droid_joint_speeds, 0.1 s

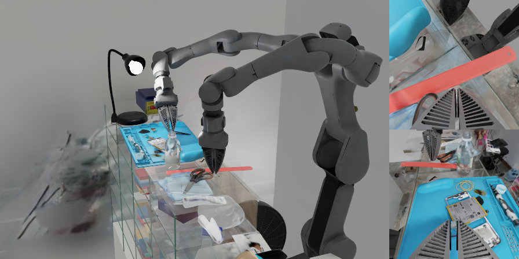R joints 30 -57 -120 -57 62 8 77, 588 -255 60, 9 70 -70, 99 -14 -1, 11. L joints -49 19 145 -71 -52 -14 -65, 539 97 15, -12 -17 -98, -80 60 0, 3. Camera 1191 1560 768, -34 -87 -35, -93 36 0

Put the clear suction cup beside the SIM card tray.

[0.09, 0.17, -0.44, -0.06, 0.11, 0.43, -0.01, 0.95, -0.24, -0.07, 0.13, 0.01, -0.20, -0.11, -0.11, 0.99]
